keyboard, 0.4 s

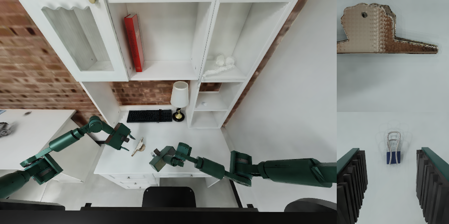R -88 739 287, -44 79 42, 69 0 72, 31. L -280 724 362, 41 91 -1, -34 14 -93, 80. Base. Camera 837, 0 73 68, 100 0 0

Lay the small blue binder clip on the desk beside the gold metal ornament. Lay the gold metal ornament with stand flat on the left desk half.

R> d11 r17 s6 x1 L> a22 r13 s12
